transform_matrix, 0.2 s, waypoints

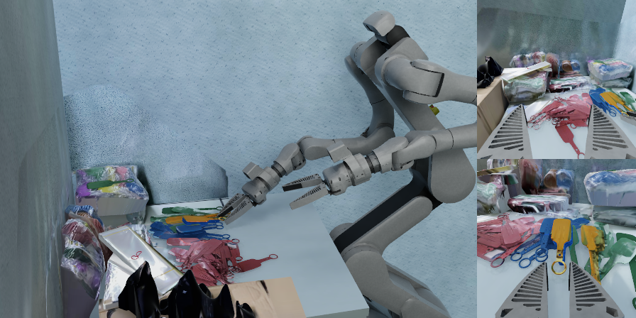R 499 -56 32, 78 34 -53, 40 -92 0, 41. L 337 257 242, 93 -1 -37, -2 -100 -2, 119. Camera 641 1722 900, -10 -93 -34, -99 11 0
right matrix: 0.487 0.400 0.776 0.499 0.215 -0.917 0.337 -0.056 0.846 0.002 -0.533 0.032; gripper: 0.041
left matrix: 0.369 -0.022 0.929 0.337 -0.027 -1.000 -0.013 0.257 0.929 -0.020 -0.369 0.242; gripper: 0.119

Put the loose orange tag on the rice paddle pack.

right matrix: 0.484 0.402 0.777 0.505 0.218 -0.915 0.338 -0.054 0.848 0.006 -0.531 0.031; gripper: 0.042
